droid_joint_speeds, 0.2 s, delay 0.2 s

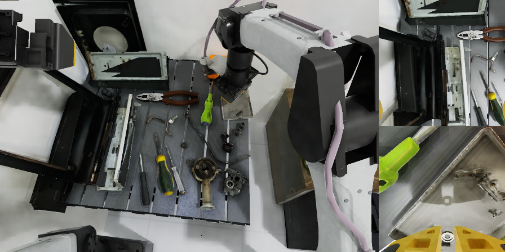R joints 23 136 115 -69 1 -27, 426 -50 40, 1 0 -100, 77 -64 0, 9. L joints 14 78 99 -83 6 11, 281 281 322, 48 2 -88, 2 -100 -1, 94. Camera 55 2 558, 46 10 -88, 11 -99 -6

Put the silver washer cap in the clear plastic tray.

[0.01, 0.00, -0.02, 0.02, 0.00, -0.02, 0.95, 0.00, 0.00, 0.00, 0.00, 0.00, 0.00, 0.00]
